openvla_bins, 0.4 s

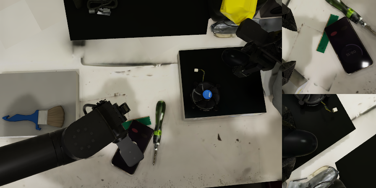R 312 -108 1051, -27 3 96, 48 -86 16, 61. L -95 73 1004, -8 4 100, -83 54 -10, 66. Camera 1117, 0 -19 -98

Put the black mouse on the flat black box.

132 132 151 128 129 130 52 167 130 134 136 133 174 176
